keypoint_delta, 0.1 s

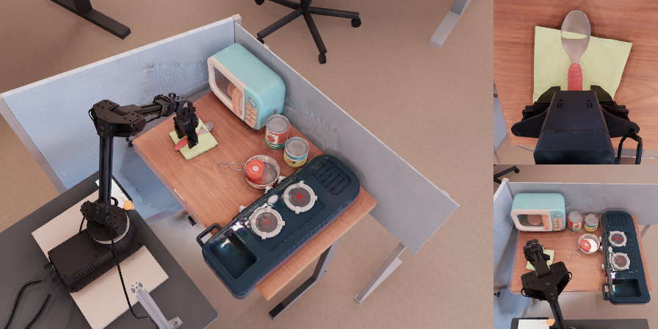R -168 1047 730, 1 100 1, 67 0 -74, 37. Camera 1068, 0 85 52, 100 0 0

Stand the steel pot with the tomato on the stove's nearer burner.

R501489502497501504504501498
